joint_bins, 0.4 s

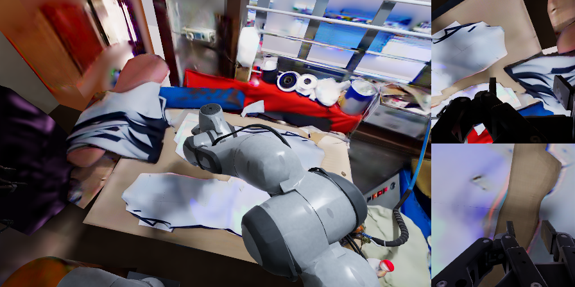R joints 36 30 -3 -102 1 132 -70, 547 111 105, -1 -1 -100, -97 -24 1, 35. L joints -7 -56 55 -127 20 98 67, 224 600 411, 37 -21 -90, 50 86 0, 66. Camera 56 13 951, 57 10 -81, 17 -99 0

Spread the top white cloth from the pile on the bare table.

121 141 123 125 134 144 142 102 128 128 128 128 128 128 128 193
